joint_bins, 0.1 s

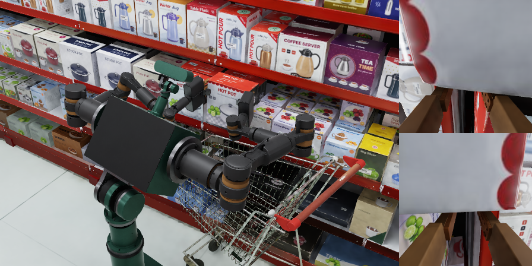R joints 34 83 -7 -96 -17 71 8, 762 -54 246, 93 34 12, -12 -2 99, 23. L joints -33 74 20 -108 18 98 -16, 733 177 247, 99 2 12, 12 2 -99, 26. Base. Head 0 30. Camera -730 -983 1237, 64 53 -56, 64 -77 0

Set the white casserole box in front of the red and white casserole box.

127 129 128 132 127 125 129 78 128 128 128 132 128 124 126 87 128 128 128 128 128
